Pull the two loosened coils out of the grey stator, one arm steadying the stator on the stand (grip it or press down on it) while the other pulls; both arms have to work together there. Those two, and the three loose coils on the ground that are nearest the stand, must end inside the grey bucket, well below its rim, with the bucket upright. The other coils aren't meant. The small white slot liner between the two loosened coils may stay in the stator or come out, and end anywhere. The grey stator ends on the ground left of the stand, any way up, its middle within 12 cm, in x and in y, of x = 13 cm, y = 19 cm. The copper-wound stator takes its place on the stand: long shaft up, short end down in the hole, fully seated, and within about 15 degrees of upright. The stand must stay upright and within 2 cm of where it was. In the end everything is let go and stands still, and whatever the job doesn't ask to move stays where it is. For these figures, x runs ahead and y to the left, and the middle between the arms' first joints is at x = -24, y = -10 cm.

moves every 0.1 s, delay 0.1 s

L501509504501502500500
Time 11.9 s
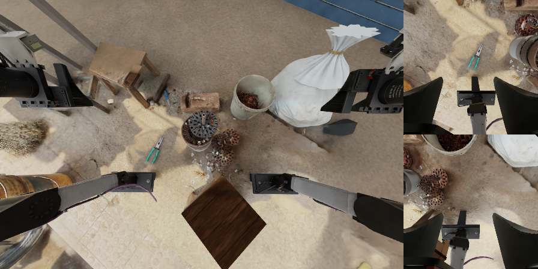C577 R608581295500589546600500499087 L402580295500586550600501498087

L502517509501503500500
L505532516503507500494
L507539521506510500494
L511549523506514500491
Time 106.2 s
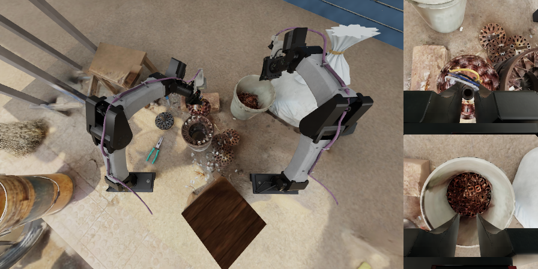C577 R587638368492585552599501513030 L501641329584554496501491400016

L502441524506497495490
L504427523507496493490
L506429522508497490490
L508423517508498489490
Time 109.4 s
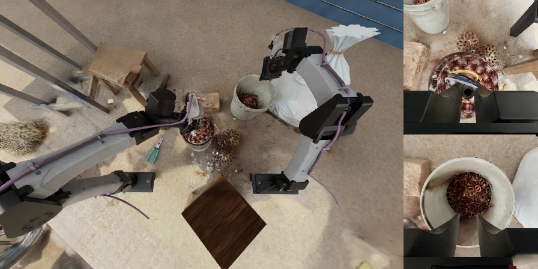C577 R587638368492585552599501513030 L499620288586550512518494402016

L498524513502494505490
L497527513501494506490
L497527512501494506490
L497526511501494507490
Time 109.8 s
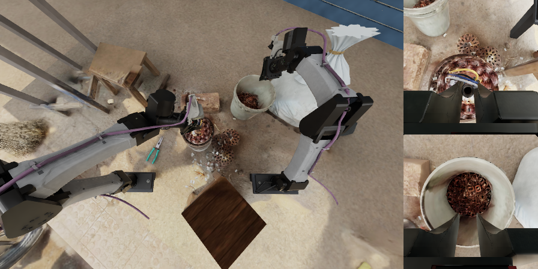C577 R587638368492585552599501513030 L499620288587548512517494402016

L496527511500493507490
L496527512500493508490
L495527512500493508490
L495527512500493508490
L495526512500493508490
L495526512500493508490
L497515506500496504509
L500504501500500501500
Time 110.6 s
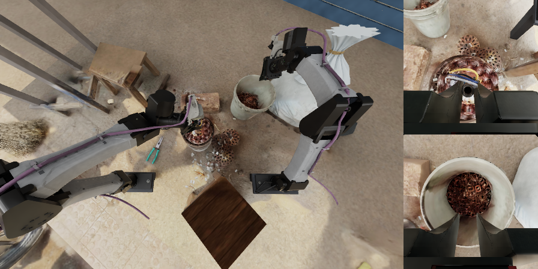C577 R587638369492585552599501513030 L500620288588547512516495401016

L499505501499500501515
L498507502499499502515
L496510506500496504509
L495515506499495506500
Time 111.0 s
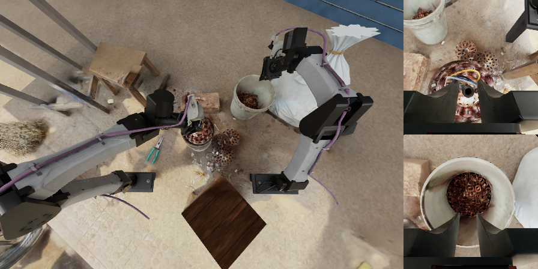C577 R587638369492585552599501513030 L501616286590542509512495401030

L494519507498495507500
L494519508498494507500
L494519507499495507530
L494518507499495507530
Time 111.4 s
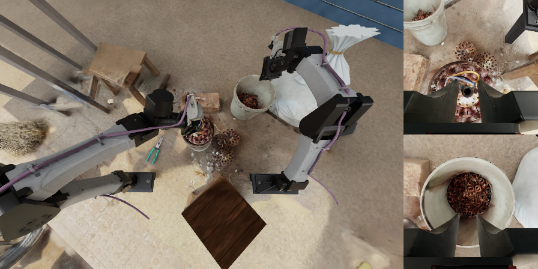C577 R587638369492585552599501513030 L501617286590543510513495401051

L495517507499495506517
L496516505499497505500
L497515503498498504500
L498513501498499503500
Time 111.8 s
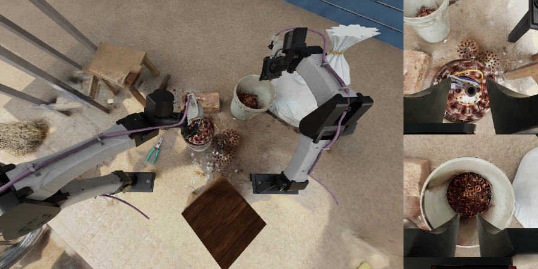C577 R587638369492585552599501513030 L500618288588546513517496401060

L491508497
L483503495
L472500493
L465496489
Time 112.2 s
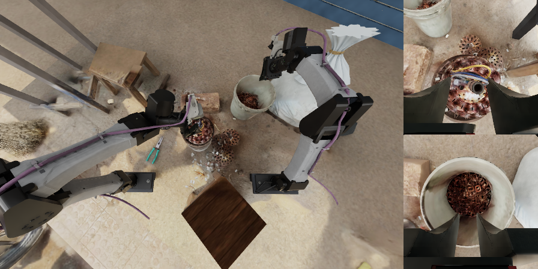C577 R587638369492585552599501513030 L495621289586549514519495402060

L462488486500503498500
L462484485501504497500
L457480485501504497500
L453476484501504497500
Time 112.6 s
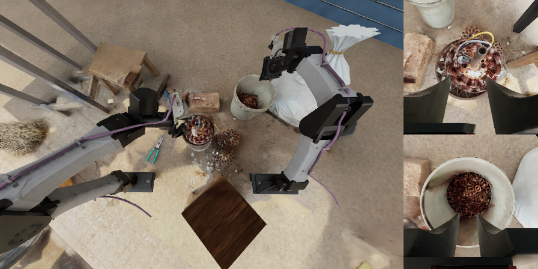C577 R587638369492585552599501513030 L483617288585550515521494402060

L456474484501505496500
L461472485503506495500
L474474489504506494500
L484473493506506493500
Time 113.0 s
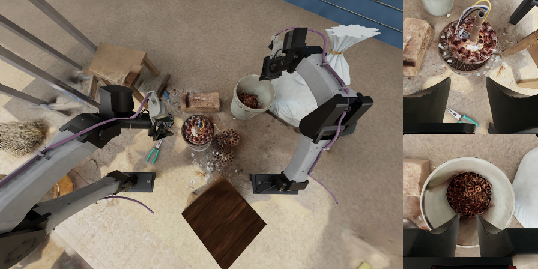C577 R587638369492585552599501513030 L467613284584552514522491403060

L494479494506506494500
L499485494505505494500
L502488494503504495500
L502489494502503495500
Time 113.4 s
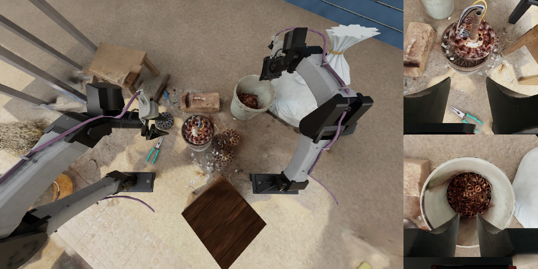C577 R587638369492585552599501513030 L465610284585550513519494402060

L501489495502503496500
L501490495501502496500
L501491496501502497500
L501494497
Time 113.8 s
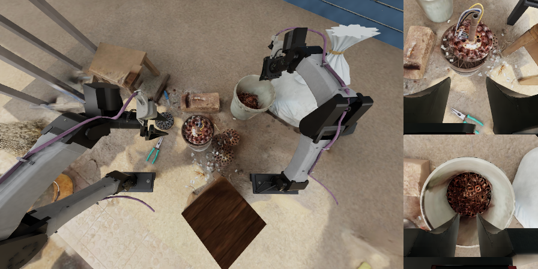C577 R587638369492585552599501513030 L466608283587548512517495402060

L501497499
hold
hold
hold
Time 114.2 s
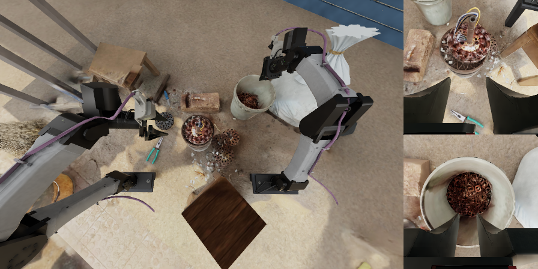C577 R587638369492585552599501513030 L466607283588547512516494401060

hold
hold
hold
hold
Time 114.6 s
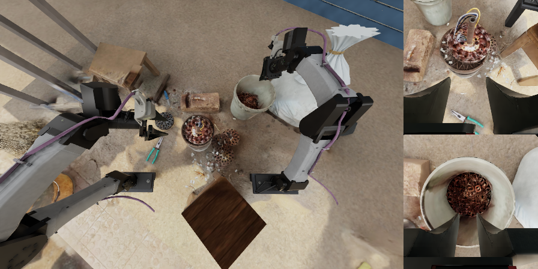C577 R587638369492585552599501513030 L466607283588547512516494401060

hold
hold
hold
hold
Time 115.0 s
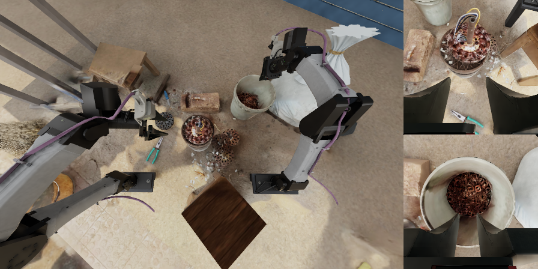C577 R587638369492585552599501513030 L466607283588547512516494401060

hold
hold
hold
hold
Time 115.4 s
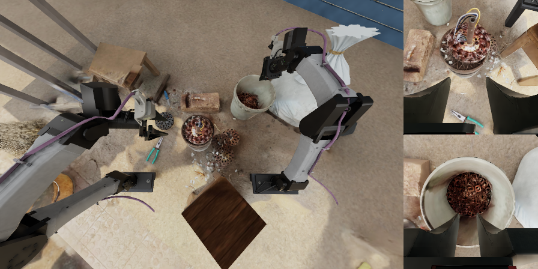C577 R587638369492585552599501513030 L466607283588547512516494401060

done
